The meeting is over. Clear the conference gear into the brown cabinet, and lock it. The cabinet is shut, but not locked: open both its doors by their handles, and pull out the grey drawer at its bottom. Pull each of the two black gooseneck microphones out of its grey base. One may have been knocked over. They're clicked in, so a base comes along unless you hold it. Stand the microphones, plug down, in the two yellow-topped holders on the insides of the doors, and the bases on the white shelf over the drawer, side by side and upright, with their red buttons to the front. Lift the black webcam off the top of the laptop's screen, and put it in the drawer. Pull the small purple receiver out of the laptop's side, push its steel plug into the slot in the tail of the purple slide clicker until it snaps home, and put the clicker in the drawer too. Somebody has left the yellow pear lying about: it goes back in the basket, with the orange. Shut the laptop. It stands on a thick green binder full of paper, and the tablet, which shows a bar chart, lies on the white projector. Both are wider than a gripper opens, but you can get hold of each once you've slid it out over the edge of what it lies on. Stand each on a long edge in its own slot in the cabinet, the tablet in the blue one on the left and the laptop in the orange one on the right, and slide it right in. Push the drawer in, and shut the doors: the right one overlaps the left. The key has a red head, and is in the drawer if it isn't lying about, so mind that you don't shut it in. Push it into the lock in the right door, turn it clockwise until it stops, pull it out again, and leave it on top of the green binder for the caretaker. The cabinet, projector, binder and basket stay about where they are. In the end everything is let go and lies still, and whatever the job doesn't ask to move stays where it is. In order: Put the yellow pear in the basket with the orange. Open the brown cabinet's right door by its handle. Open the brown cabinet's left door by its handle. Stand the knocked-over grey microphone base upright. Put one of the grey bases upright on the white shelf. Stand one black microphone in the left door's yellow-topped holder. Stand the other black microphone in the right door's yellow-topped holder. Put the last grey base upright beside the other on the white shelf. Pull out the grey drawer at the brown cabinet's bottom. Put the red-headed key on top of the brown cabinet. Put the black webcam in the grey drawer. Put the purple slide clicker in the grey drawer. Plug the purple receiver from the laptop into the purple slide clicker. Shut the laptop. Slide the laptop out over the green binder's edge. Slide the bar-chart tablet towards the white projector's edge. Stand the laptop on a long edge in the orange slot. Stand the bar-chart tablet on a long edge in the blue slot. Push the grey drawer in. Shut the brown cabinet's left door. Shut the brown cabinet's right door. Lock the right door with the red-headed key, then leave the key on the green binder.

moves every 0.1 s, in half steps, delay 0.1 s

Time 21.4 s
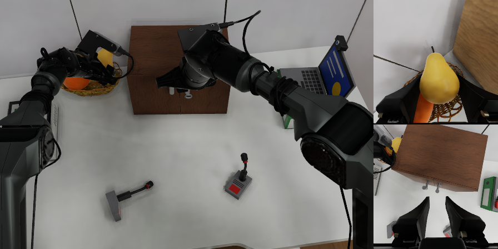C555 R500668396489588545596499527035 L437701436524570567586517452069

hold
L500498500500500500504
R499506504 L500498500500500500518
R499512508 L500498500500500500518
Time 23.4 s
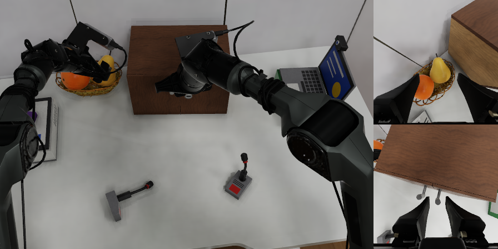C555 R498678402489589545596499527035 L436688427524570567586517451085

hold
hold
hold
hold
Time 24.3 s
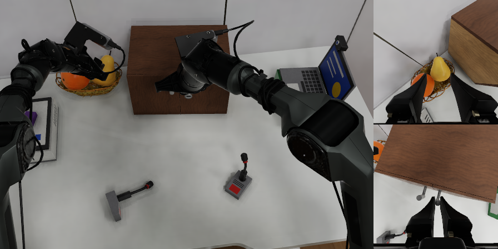C555 R498678402488588546596499527011 L435684425524570568586517452041

R501502494 L580414432491500491494
R502502490 L606426424485500490500
R511502469498494500500 L628450421478496488500
R520502449496490497500 L639466419471492489500
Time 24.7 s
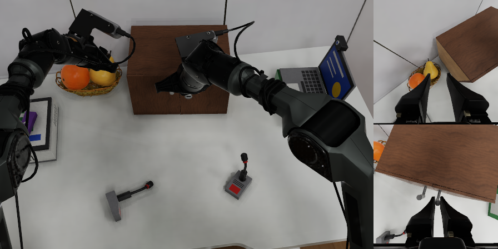C555 R498678402488588547596499528011 L447670417527570567587512453035

R544506428492486497500 L639484417467486491500
R563506413490486496500 L633492418466478495500
R582506416488484496500 L624508425468470499500
R597506427489484494500 L614522431469464503500
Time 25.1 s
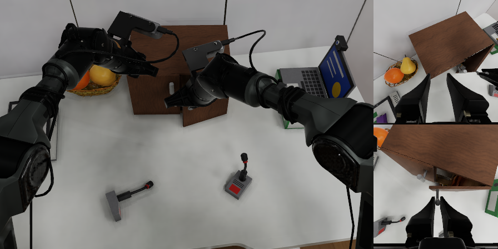C555 R505678389483588544592498539011 L473666402525580555592499460035

R608508447489484494500 L586528447477466506500
R618508460491484494500 L561534461483470507500
R624506484491484494500 L528524480491482509500
R628506500491486494500 L507514493495490505500
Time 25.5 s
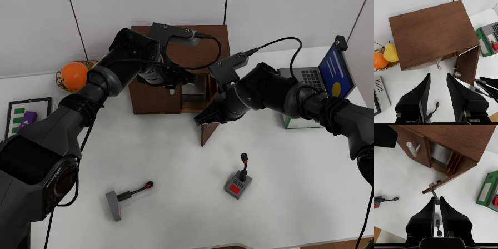C555 R521678382480590538586498551011 L486669394515585550597498475035

R624506524493486495500 L498508500497496504500
R621504540493488495500 L498506502
R608502560495486495500 L498506502
R593500574497484495500 L498506502
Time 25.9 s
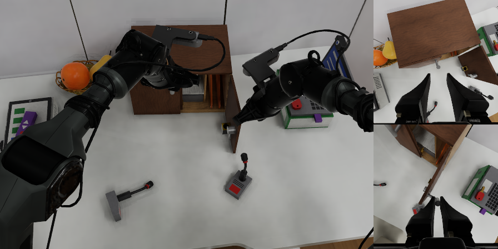C555 R537678385479592532581498558011 L486669394514586550597498476035

R573498589496480497500 L496506499
R561498601498480498500 L498504500
R542496606498480500500
R527496608500482500500
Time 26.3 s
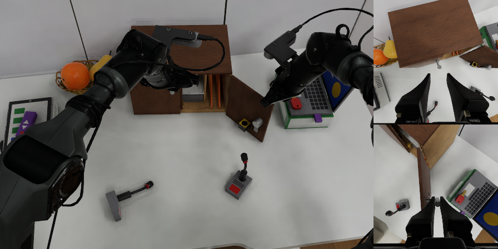C555 R551678400479594526573498569011 L486669394513586549597499477035

R513496585502486500500
R502496563502492502500
R498498538
R498498526
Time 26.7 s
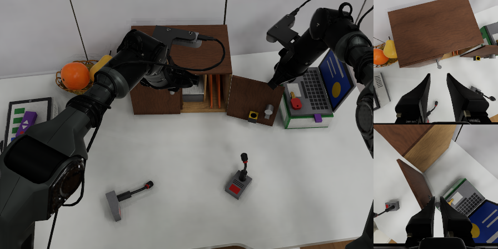C555 R553678409478595523567498574011 L486669394512586549597499477035

R497498518
R497498516503502505500
R497498516503502505500
R498498514
